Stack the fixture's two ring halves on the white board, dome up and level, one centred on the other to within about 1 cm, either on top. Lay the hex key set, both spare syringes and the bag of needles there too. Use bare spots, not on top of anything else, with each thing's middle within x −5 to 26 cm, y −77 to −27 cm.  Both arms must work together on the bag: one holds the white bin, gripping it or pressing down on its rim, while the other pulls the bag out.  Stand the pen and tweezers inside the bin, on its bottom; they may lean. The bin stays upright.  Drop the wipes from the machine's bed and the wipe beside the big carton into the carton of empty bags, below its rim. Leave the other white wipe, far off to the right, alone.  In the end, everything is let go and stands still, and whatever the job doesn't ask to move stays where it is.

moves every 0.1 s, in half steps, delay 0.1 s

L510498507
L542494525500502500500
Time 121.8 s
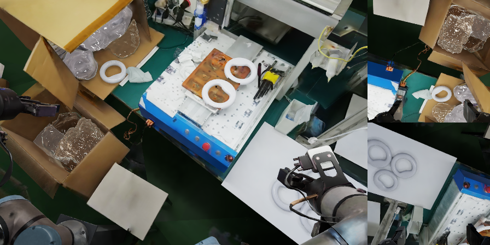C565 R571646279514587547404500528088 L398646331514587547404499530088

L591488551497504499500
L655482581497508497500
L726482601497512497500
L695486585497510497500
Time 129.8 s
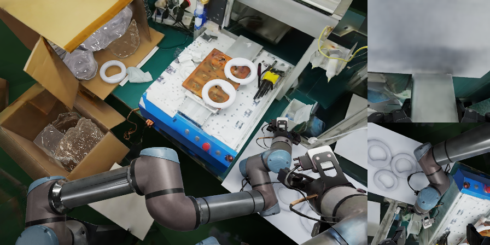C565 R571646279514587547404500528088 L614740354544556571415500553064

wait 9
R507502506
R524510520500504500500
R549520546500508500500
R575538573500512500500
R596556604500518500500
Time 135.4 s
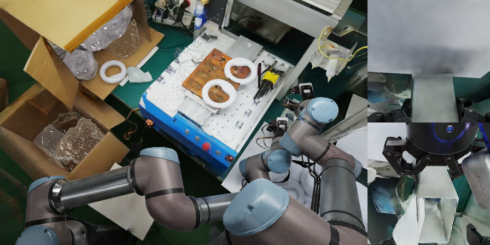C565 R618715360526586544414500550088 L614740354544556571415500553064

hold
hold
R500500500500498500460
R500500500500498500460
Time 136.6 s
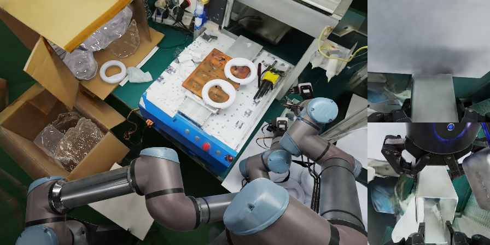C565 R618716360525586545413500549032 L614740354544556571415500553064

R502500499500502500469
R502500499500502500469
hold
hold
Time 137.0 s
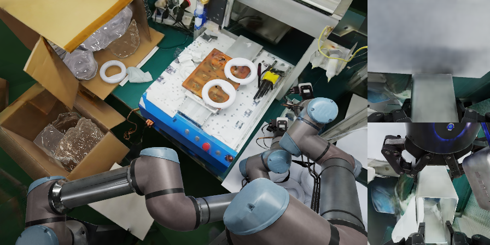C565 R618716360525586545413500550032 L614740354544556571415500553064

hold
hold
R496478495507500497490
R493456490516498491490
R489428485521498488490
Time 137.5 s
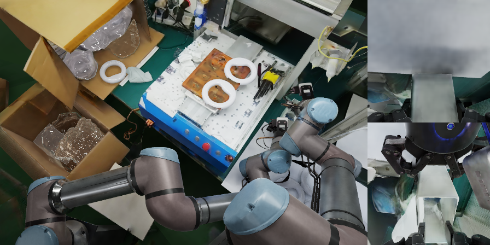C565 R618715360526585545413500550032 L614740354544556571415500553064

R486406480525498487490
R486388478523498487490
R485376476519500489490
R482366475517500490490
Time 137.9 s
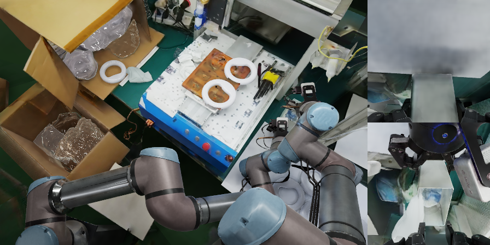C565 R617705358530579553413500550032 L614740354544556571415500553064

R481360473514500492490
R480356470512500492490
R476354467509500496490
R474352463507500497490
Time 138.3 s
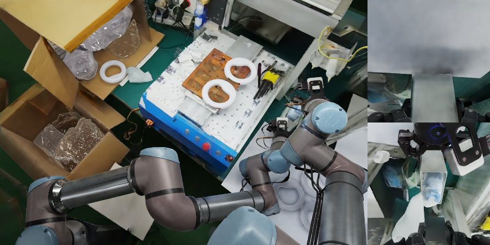C565 R615689356533575557413500550032 L614740354544556571415500553064

R474348461507500497490
R480382472505500498490
R486418480
R492452488
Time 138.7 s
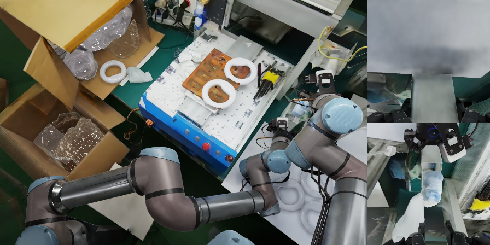C565 R613672351534573559413500550032 L614740354543556571415500553064

R495474494
R497486497
R497492499
hold
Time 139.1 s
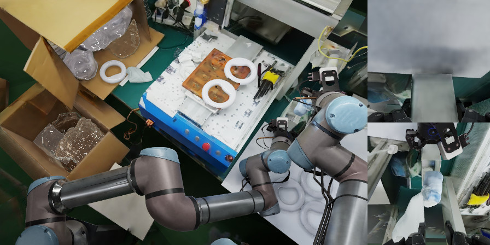C565 R612668350535572560413500550032 L614740354543556571415500553064

hold
hold
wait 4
R500504500
hold
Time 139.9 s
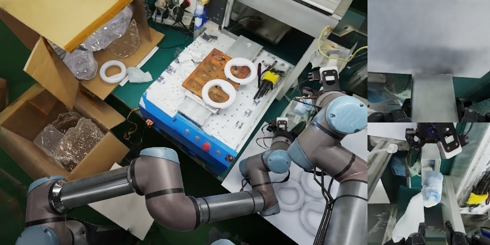C565 R612667350535572560413500550032 L614740354543556571415500553064

hold
hold
L501498497500500500524
L499498498500500500524
L498496496500500500524
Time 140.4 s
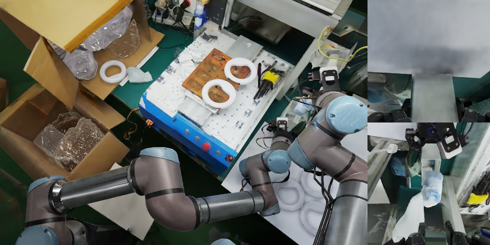C565 R612668350535572560413500550032 L614740354543556571415500553064

L498496496500500500524
L482466471500500500519
L468434444
L449404431496500495500
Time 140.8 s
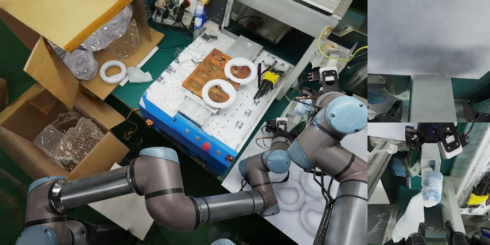C565 R612668350535572560413500550032 L613740353543556571415499553088

L434382427492500493500
L420368444484498490500
L413360463478498486500
L408356476473498484460
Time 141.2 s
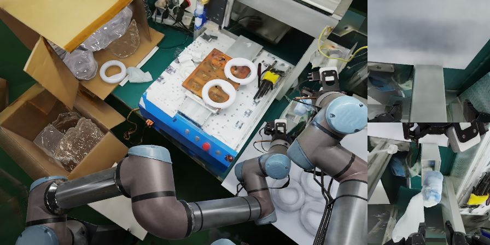C565 R612668350534572560413500550032 L606727345544558569415503552088

L404354487470498483460
L402352496470498483460
L400352497469498481490
L401352499469498481471
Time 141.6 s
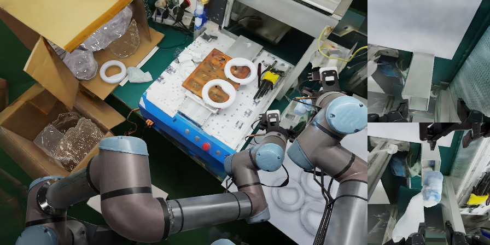C565 R612668350535572560413500550032 L595710343548562562415514551065

L401352499469496481486
L401352499468496482500
L401350499468496482500
L400350497468496482500
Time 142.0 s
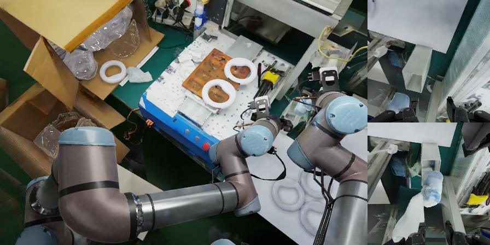C565 R612668350535572560413500550032 L583693343552566554416527547044

L400350497468498482500
L424386497476498487500
L448422497484498490500
L469454499490500493500
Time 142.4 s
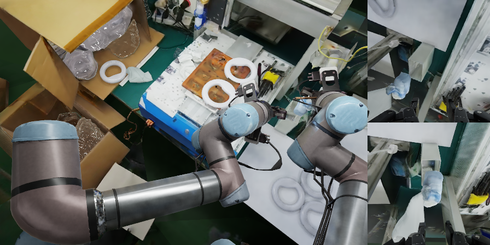C565 R612668350535572560413500550032 L572676343556569546418538542044

L485476500
L492488501
L496492502
L498494501
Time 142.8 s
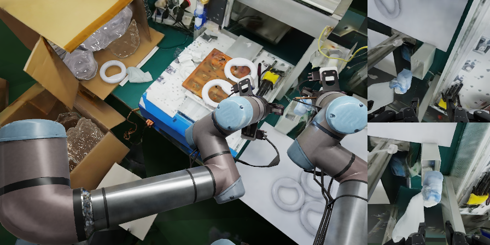C565 R612668350535572560413500550032 L570672343557569544418541541044

L498496501
L500496500
L500496500
L500496500
L500496500
L500496500
L500496500
L500496500
hold
L478500528499496503500
L419508598495490509500
L335518687490482516500
L344518674490484516500
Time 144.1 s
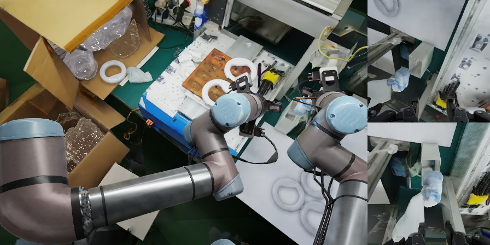C565 R612668350535572560413500550032 L566672347556570545417541539044

L274522724484478518500
L322518669487484515500
L267520694481480515500
L319516642485484511500
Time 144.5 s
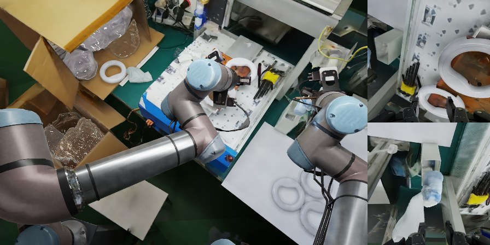C565 R612668350535572560413500550032 L543674371547576545412537530044

L291516648483482510500
L313512620484484509500
L358510589490488507500
L405506557493492503500
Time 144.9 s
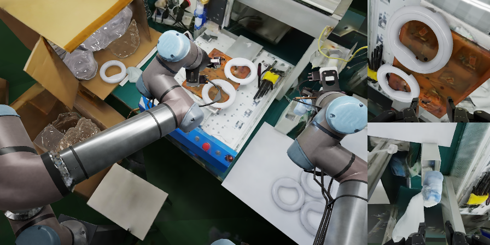C565 R612668350535572560413500550032 L520676389540581542409535521044

L448504530
L474502514
L487504506
L495504502
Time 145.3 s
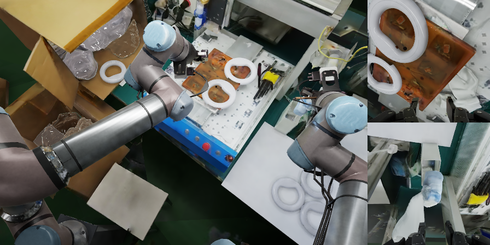C565 R612668350535572560413500550032 L511676394539582542408534518044

L497504499
hold
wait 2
L486532517488494503500
L448596554464476508500
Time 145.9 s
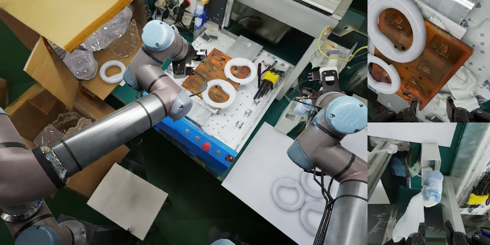C565 R612668350535572560413500550032 L510677394538582542408534518044

L406656589441458511500
L392670595435452512500
L410636574448462511500
L438592548464474508500
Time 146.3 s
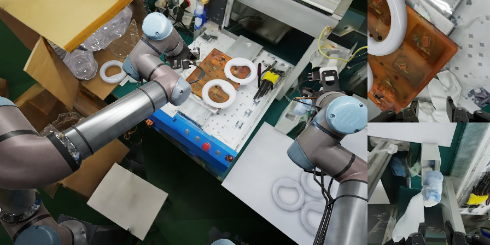C565 R612668350535572560413500550032 L502691402531590530405532499044

L465552525480486505500
L483528512490492502500
L493514508496496500500
L497508503
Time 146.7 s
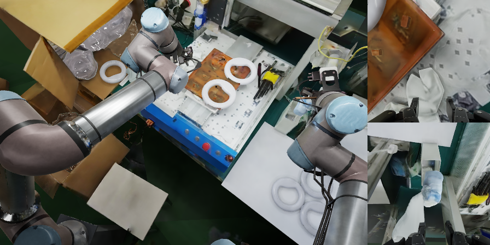C565 R612668350535572560413500550032 L496699407526594522405529488044

L499506503
L501504502
L501504502
L501504502
L501504502
L501504502
L503504501
hold
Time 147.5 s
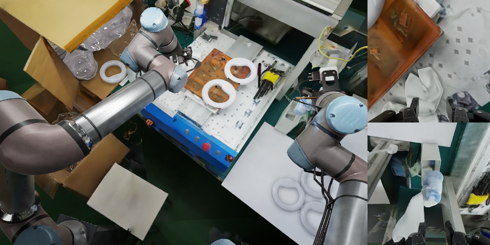C565 R612668350535572560413500550032 L496699407526594521405529487044

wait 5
R498506495499500503490
R489522476495504513490
R477544449490508526490
R457570416482514543490
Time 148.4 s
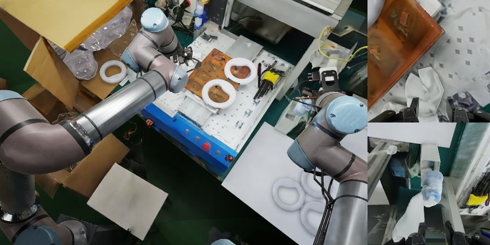C565 R611669350533573559413499550032 L496700407526594521405530487044

R436590384476522559490
R413604357471528571490
R391610339468534578490
R376606330467538583490
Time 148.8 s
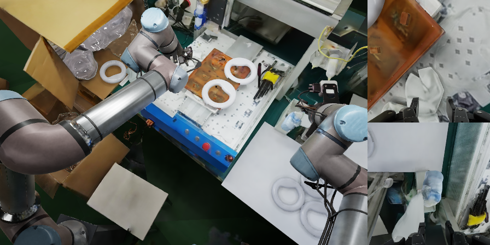C565 R604678337520584550419485557032 L496700407526594521405530487044

R366596332467540581490
R369580347469538576490
R381562369473534565490
R407544402479526549490
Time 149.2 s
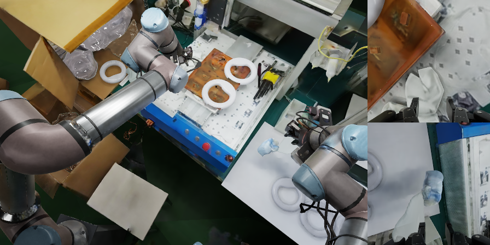C565 R589690318497593537437470572032 L496700407526594521405530487044

R437528434486518533490
R463516462491512519490
R482510480496506511490
R491506489498504505490
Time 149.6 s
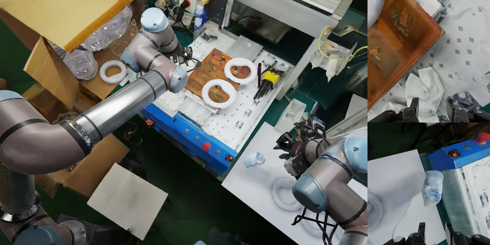C565 R581694309485594531449466579032 L496699407526594521405530487044

R495504494
R498502496
hold
hold
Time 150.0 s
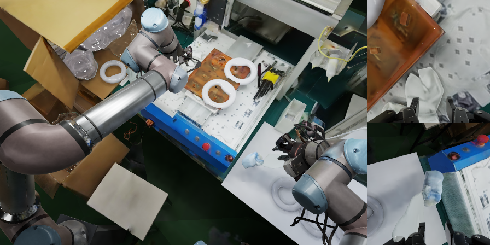C565 R580694308484594531451465580032 L496699407526594521405530487044

R508518488497508508490
R523564459488526527490
R541624416478554554490
R549680370468584585490
R543710338460612610490
R528668364468594594490
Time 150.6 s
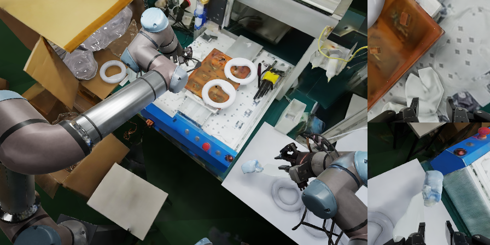C565 R584707299472592528474465590032 L496699407526594521405530487044

R511658361468604603490
R494634371471604605490
R486614383473602605490
R482586407479586589490
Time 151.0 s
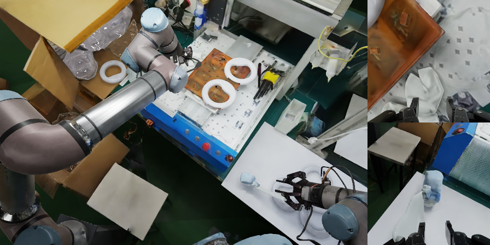C565 R587727282447578534528479594032 L496699407526594521405530487044

R485554439487560563490
R489530466493536538490
R493514484497518521490
R497506493499510512490
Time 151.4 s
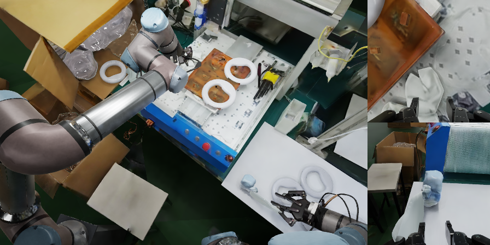C565 R585735273438564546557497582032 L496699407526594521405530487044

R497504497498504505490
hold
hold
hold
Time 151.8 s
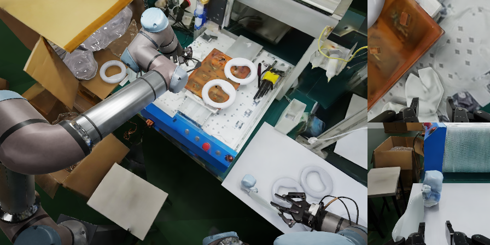C565 R585736273437562547560500580032 L496699407526594521405530487044

R499500498500500500518
R499500498500500500518
R501498497500500500518
R501496497500500500518
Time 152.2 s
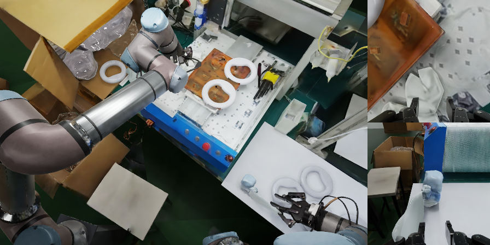C565 R585736273437562547560500580032 L496699407526594521405530487044

R501496497500500500516
R503494497
R518462487
R533430476
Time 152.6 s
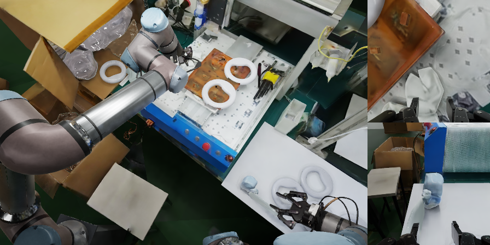C565 R585736272437562547560501580050 L496699407526594521405530487044

R549398467
R558378458
R546400466
R533428476
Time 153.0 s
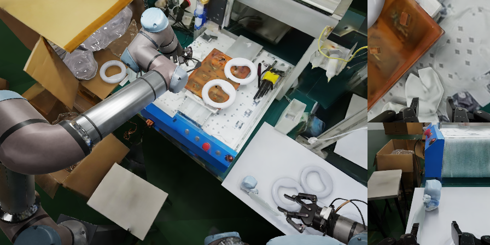C565 R590726269437562547560501580050 L496699407526594521405530487044

R519458485
R510478493
R507488497
R504494498
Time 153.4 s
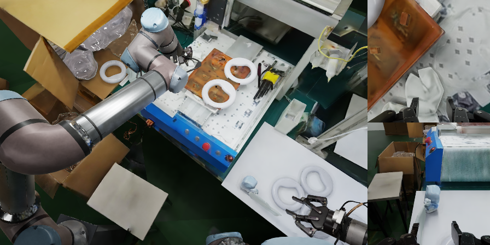C565 R592719267437562547560501580050 L496699407526594521405530487044

R504496498
R502498499
hold
L501512497500498500500
L502536490500494500500
L503548488500492500500
L503544488500494500500
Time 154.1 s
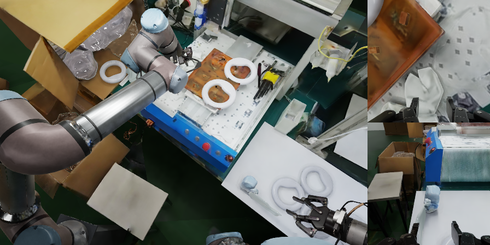C565 R593719267437562547560501580050 L496701407526594521406530486044

L504534489
L502522495
L503512497
L501508497
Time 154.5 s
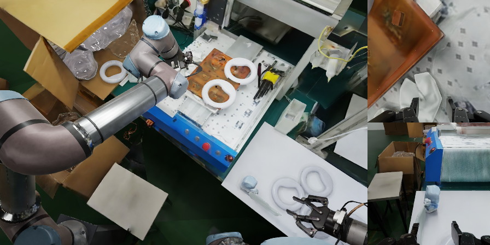C565 R593719266437562547560500580050 L496705406526594522406530484044

L501506497
L501504497
L501504497
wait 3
L502504499
L502506499
L502506499
L500508500
L500508500
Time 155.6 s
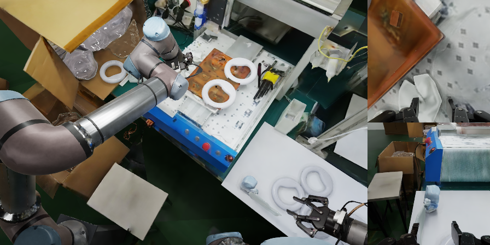C565 R593719266437562547560500580050 L496706405526594522406530484044

L500510500
L500510500
L500510500
L500510500
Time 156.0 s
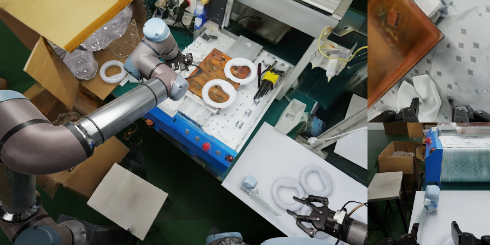C565 R593719266437562547560500580050 L496707405526594522406530484044

L500510500
L500510500
L500510500
L500510500
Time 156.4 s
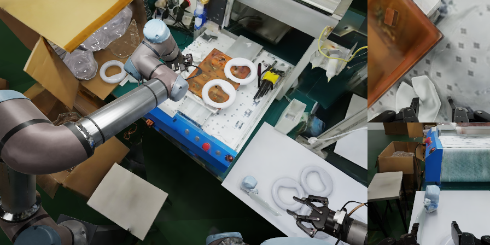C565 R593719266437562547560500580050 L496708405526594522406530484044

L500510500
L500500500
hold
L500498500
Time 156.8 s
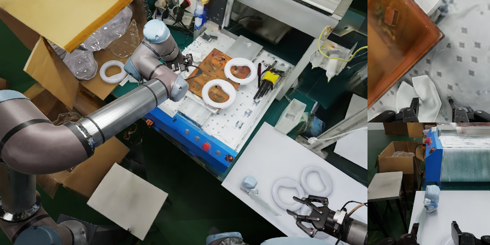C565 R593719266437562547560500580050 L496708406526594523406530484044

L500496500
hold
hold
hold
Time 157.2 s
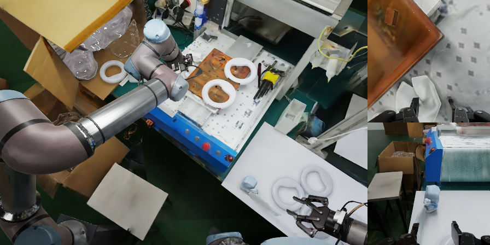C565 R593719266437562547560500580050 L496708405526594522406530484044

hold
hold
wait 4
L500502500502500499460
L500502500502500499460
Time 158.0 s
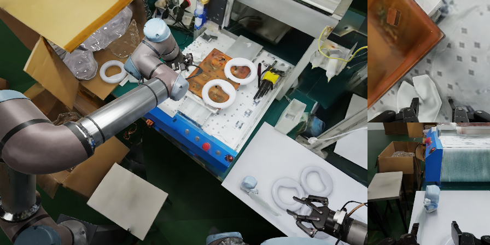C565 R593719266437562547560500580050 L496707406526594522406530484044

L500502500502500499460
hold
L499500498500500500471
L499498498500500500486
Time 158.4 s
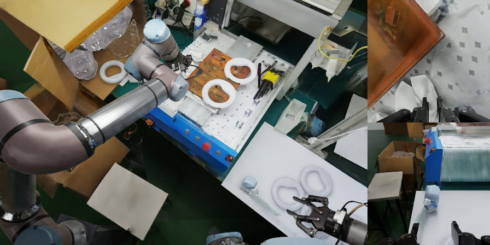C565 R593719266437562547560500580050 L497708406526594523406530484013

L499496498500500500488
L499496498500500500488
L500496500500500500488
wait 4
L492458493
L485420482
L479384474
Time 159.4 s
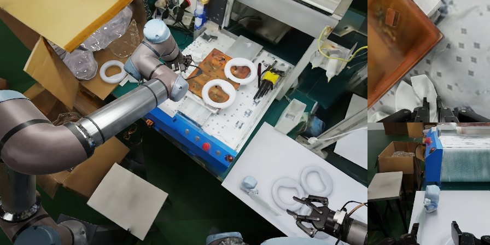C565 R593719266437562547560500580050 L496706405526594522406530484012

L476360467
L474348463
L472344462
L472340462
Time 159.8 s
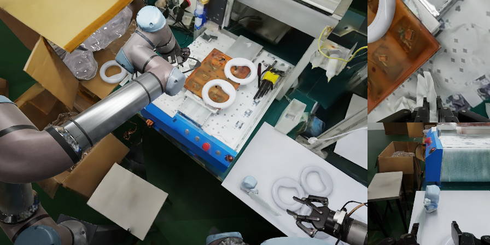C565 R593719266437562547560500580050 L494691402526594522406530484012

L471340460
L478378471
L484416479
L491452489
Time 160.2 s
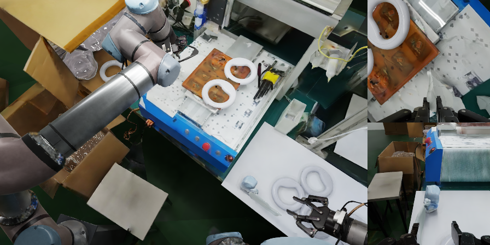C565 R593719266437562547560500580050 L490673397526594522406530484012

L495476494
L498490496
L499496498
hold
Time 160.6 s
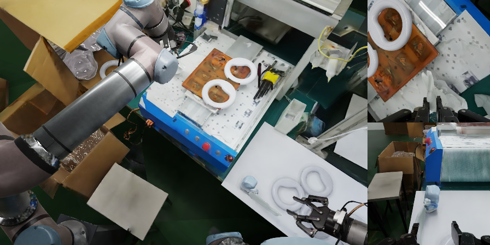C565 R593719266437562547560500580050 L490669396526594522406530484012

hold
L489500501
L459498501500498500490
L413498502503494501490
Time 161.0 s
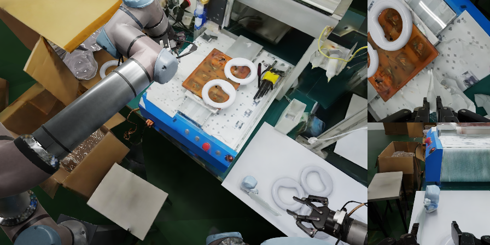C565 R593719266437562547560500580050 L490668396526594523406530484012

L353500501505490502490
L294504493506486504490
L239510478509484505490
L286510479506486504490
